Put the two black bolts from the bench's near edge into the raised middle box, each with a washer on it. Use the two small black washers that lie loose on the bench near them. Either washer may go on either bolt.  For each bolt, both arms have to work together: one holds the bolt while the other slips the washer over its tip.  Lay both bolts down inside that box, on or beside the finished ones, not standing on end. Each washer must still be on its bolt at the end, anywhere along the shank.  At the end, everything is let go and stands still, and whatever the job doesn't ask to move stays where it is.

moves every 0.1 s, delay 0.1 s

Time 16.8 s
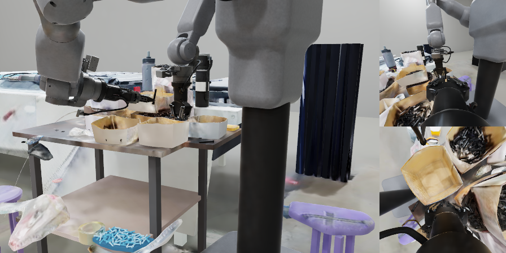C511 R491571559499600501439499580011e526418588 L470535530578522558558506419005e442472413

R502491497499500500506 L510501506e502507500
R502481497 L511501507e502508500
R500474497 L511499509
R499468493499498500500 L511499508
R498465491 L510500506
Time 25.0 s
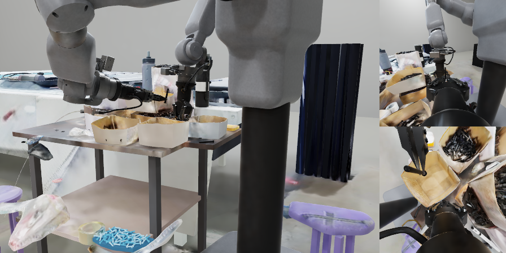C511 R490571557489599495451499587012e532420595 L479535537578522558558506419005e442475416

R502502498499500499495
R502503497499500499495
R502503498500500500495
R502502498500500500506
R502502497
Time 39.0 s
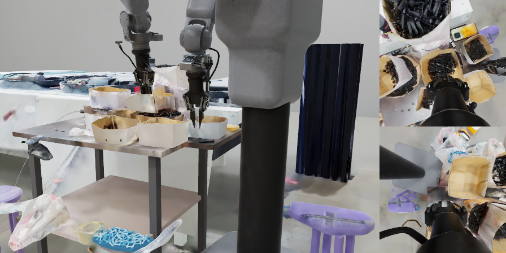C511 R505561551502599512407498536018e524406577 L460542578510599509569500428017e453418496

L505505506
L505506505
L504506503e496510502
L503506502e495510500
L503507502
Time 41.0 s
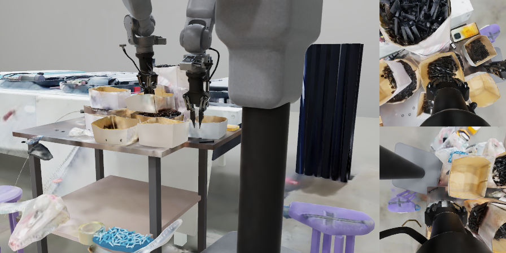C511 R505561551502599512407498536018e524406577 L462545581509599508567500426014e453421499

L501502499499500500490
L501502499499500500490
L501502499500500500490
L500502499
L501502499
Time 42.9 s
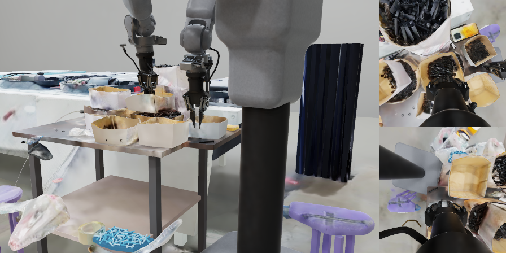C511 R505561551502599512407498536018e524406577 L462544581509599508568500426017e453421499

L507500506
L504502504
L503504501
L502504500
L501503501e497505499
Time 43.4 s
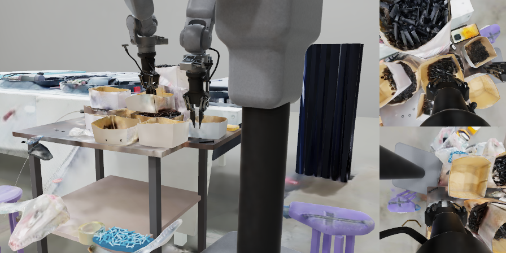C511 R505561551502599512407498536018e524406577 L463544582509599508568500426016e454422500

L502503500
L502503500
L502502499
L502502499
L502503499
L502503499
L502502499
L502502499
L502503499
L502503499
L502503499
L502503499500500499484
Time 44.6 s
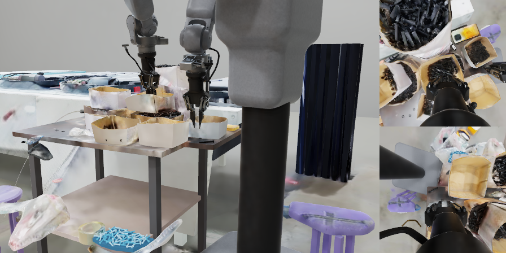C511 R505561551502599512407498536018e524406577 L463544582509599508568500426016e453422500

L502503499500500499484
L501502499500500500491
hold
hold
hold
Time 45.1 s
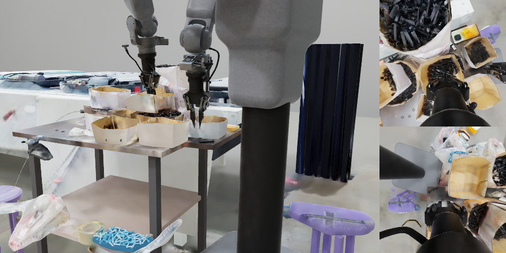C511 R505561551502599512407498536018e524406577 L464545582509599508568500426005e453423499

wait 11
L500497499
L500492499
L499486497503495496496
L496482497507490493496
L495488497505493495496
L500495498502498498496
L503498501
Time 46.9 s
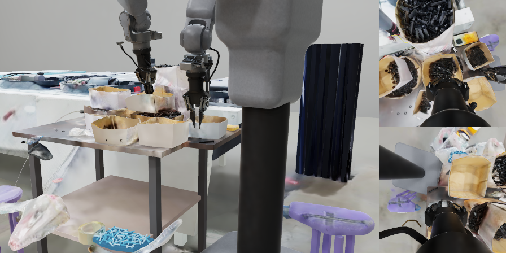C511 R505561551502599512407498536018e524406577 L462540581514598514574499433005e448421492

L500498501
L500498501
L500498501
L500498501
L500498501
L500498501
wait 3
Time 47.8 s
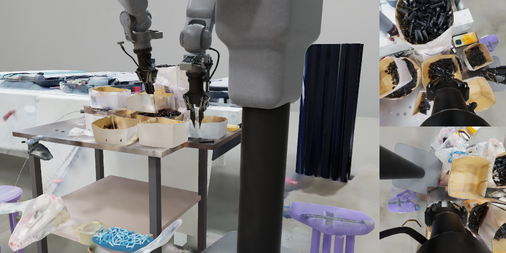C511 R505561551502599512407498536018e524406577 L463540581515598515574499433005e448421492

hold
R501503500501498499500 L498504499498498502496
R502506500501497499500 L496508498496496503496
R503507500501497499500 L497509499496496503496
R502504501 L498507499498498502496
R501504500501499499500 L499506499e508494508
R501506501501498499500 L500506499e508493508
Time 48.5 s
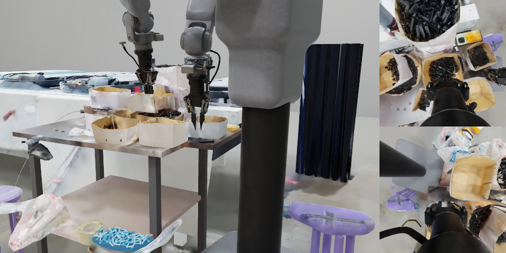C511 R506563551503599514405498532018e522408576 L462542581511599512577499436005e450422494

R502507501501497499500e496509503 L498506498
R503506501501497499500e497509504 L498506499
R502504499 L500505499
R501502499 L500504499
L500503499
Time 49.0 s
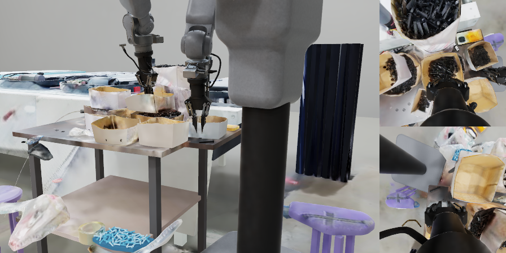C511 R507566551504599516404499529018e520411576 L462543580510599512577500436005e451420496

L500503499e504498504
L500503499e504498504
L499502499
hold
hold
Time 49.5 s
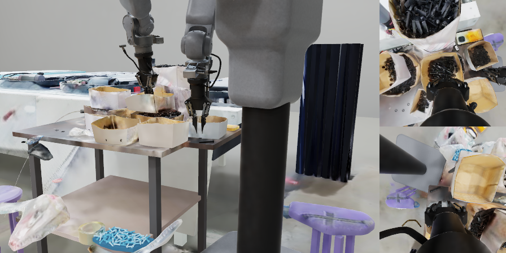C511 R507566551504599516404499529018e520411576 L462544580510599512577499436005e452420496

hold
R500503501 L500500500500500500514
R500506502 L500500500500500500513
R501508504 L498490499500500500510
R501508504 L497481497
R501507504 L495471496
R500506503 L496470496
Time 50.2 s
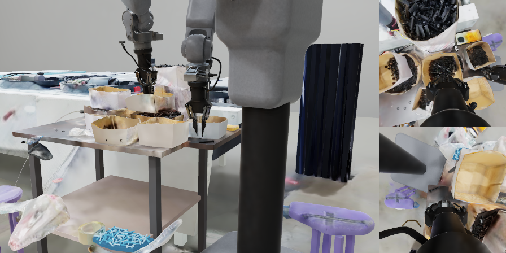C511 R507569552504599516404499528018e519413577 L461540579510599511577499436016e452417495

R500504503 L498473497
R500503502e501506506 L499483497
R500502501e501506506 L499487496e507486497
R500502500 L500488495e508486497
R499502501 L498488495
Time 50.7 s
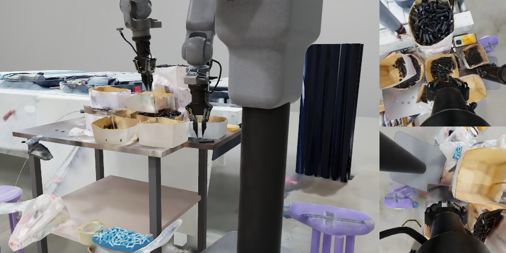C511 R507571553504599516404499528018e519416579 L460529578511599512577499436016e454410491

R500502501 L500491496
L499493496
R500501501 L499494496
R500502501 L499494496
R500502501 L499494497e506491500
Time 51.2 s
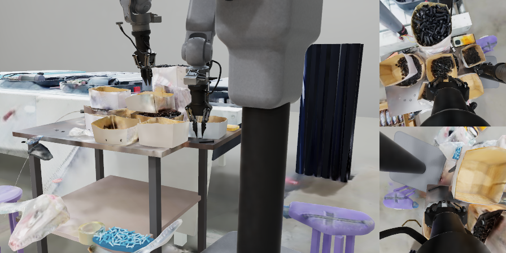C511 R507571553504599516404499528018e519416579 L460525576510599512577500436016e456406489

R501503501 L499493497e507491500
R501502501 L498496497
R501502501
R501502501
R501502501
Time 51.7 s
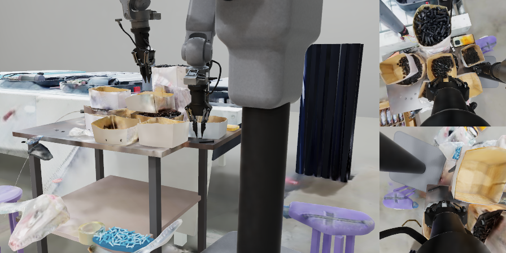C511 R507571553504599516404499528016e519416579 L460523575510599512577500436016e457403489

R501502501
R501502501
R501502501
R501502501
R501502501
R501502501
R501502501
R501502501
R501502501
R501500501
R501497501
R502497502
R502499502
R502503501
R502505500
R501503500
R500502501
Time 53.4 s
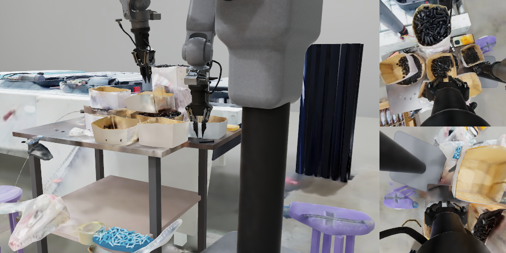C511 R508571554504599516404499528017e519416579 L460523575510599512577499436016e457403489

R500502500
R500502500
R500502500
R500502500
R500502501
R500502501
R500502500
R500502500
R500502500
R500502501
R500502501
R500502500500500500495
R500503500500500500495
R501502500500500500494
R502502500500500499495
R502502500500500499495
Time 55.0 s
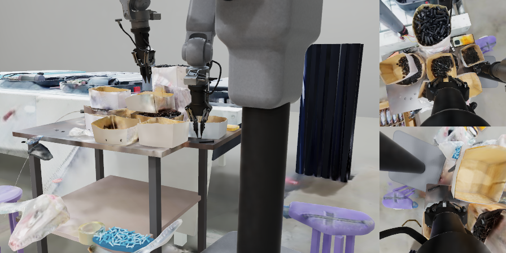C511 R507571554503599516404499528011e519416579 L460523575510599512577499436016e457403489

R502502500500500499495
R502502500500500500495
R503502500500500500506
R503502500
R503502500
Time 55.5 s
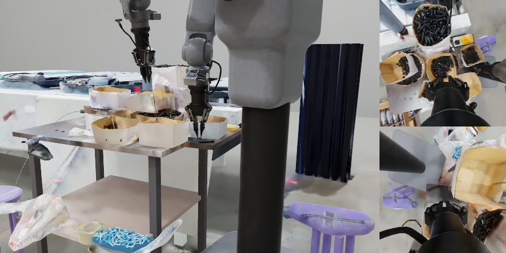C511 R507571554503599517404498528011e519416579 L460523575510599512577499436016e457403488

R503502500
R503502500
R503502500
R503502500
R503502500
R503502500
R503502500
R503502500
R503502500
R502497497 L506502490500492498500
R501491494 L511504479499485496500
R498480492497503501500 L514503472499483494500
R495473493496505502500 L515502473500483494500e498489478
R490470500492509505500 L514503473500483494500e503485480
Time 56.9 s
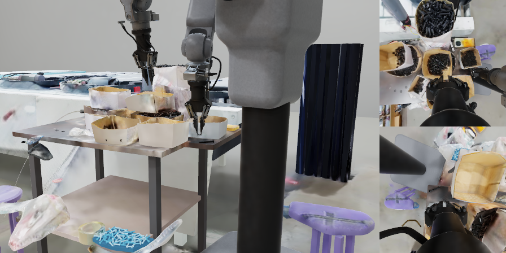C511 R506566552503599514405499531011e522412580 L464525567514598514588494454016e454403481

R487470503489511508500 L511504471499483495500
R487472510488514508500 L511504470499482495500
R489475509488514508500 L513504470499483495500e506486481
R487477511489514508500e543483515 L515505472499483495500e512482488
R489478510488513508500e540485511 L512507474498482496500
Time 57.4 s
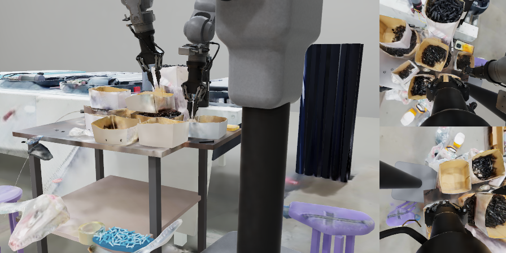C511 R500553554491599495414494551011e544403592 L471527554519596519597484484016e455397471

R488478513488513508500 L515508476498483496500
R489479513488514508500 L515508477499483496500
R487479512488514508500 L517508478498482496500e506491493
R487479513488514508500 L517509478498482496500e504494493
R486479513488514508500 L518511480498483496500
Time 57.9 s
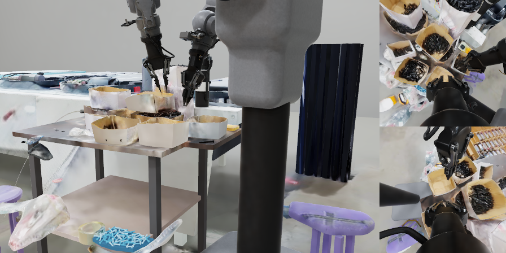C511 R494542560473594478430496571011e565401599 L478531543519595523596476517016e457393466

R486479513488514508500 L520512482498483496500
R492488508493508505500 L520513483497482496500
R498496504498502502500 L520513483497482496500e453550464
L522515485497483497500e418616435
L532514493499481494500e425651437
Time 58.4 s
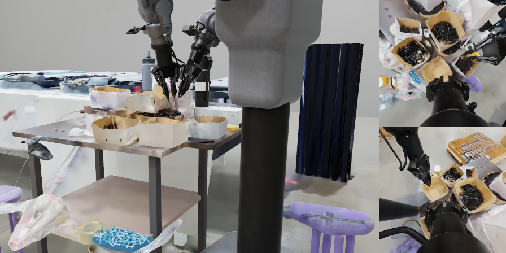C511 R490536564462588472441500580011e578404603 L485537535515596524585475547016e450403461

L535514495499481493500e459626467
L534515495498481493500e483588490
L533517496497482494500
L531518497497483495500
L531520497496483497500
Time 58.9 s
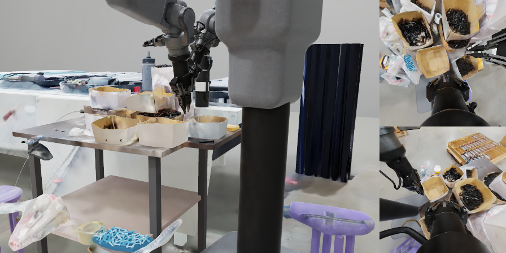C511 R490536564461588472441500580011e578404603 L499545532513596526561472574016e432450450

L531521499495483497500e504551528
L531519500496486497500e507555524
L527517501497487496500
L521514501497489497500
L511508501498494499500e508530506
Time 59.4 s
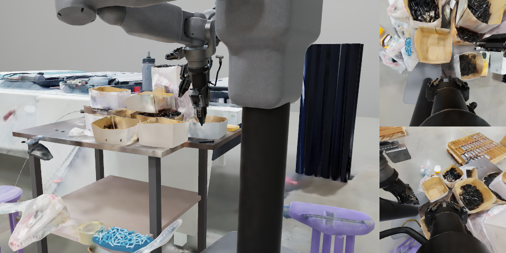C511 R490536564461588472441500580011e578404603 L512554532510597523537475589016e434470461

L509506501499496500500e509533501
L511506501499494498500
L511507501498494498500
L507506501498496499500
L506505501499497499500e508521501
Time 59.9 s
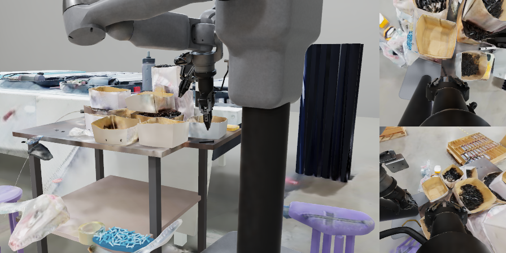C511 R490536564461588472441500580011e578404603 L516558532509597521528477593016e437481464

L505505500499496500500e508522499
L508504500499496499500
L507504502499497499500
L504503501
L502502501
